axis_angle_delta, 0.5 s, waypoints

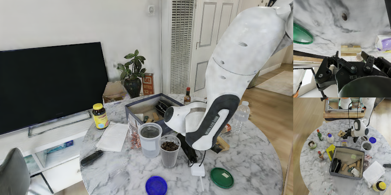R 414 -31 27, -38 -64 -67, 86 -51 -1, 89. Camera 247 571 577, 66 -60 -45, -69 -72 -5

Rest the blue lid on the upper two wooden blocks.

position: 0.6 1.0 8.1; rotation: 0.86 0.01 0.51 15.0; gripper: 8.4
